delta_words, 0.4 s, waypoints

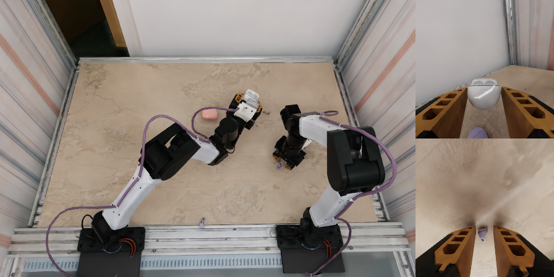R 275 937 437, -3 100 -5, 71 -1 -70, 26. L 151 820 623, 46 -10 88, 88 22 -43, 49. Camera 950, 0 87 50, 100 -1 0

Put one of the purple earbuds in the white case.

R left 4 down 1 away 2 tipaway 1 open 1 L right 0 close 43
